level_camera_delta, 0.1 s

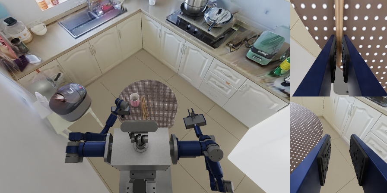R 353 1211 565, -2 39 92, 96 -25 13, 24. L -241 1366 581, -1 100 0, 100 1 1, 6. Camera 1381, -2 86 50, 100 2 0

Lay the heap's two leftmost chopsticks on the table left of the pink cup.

R500500500500500500499 L500500500500500500494
